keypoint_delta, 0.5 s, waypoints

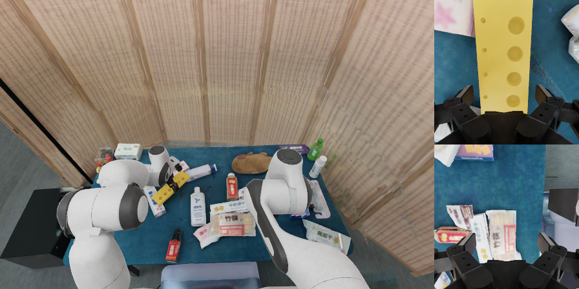R 198 806 383, 0 100 4, 2 4 -100, 85. L -277 1056 607, 0 100 0, 76 0 -65, 85. Camera 1118, -1 75 66, 100 1 0

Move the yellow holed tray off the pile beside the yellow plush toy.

L500510501469500526530500474
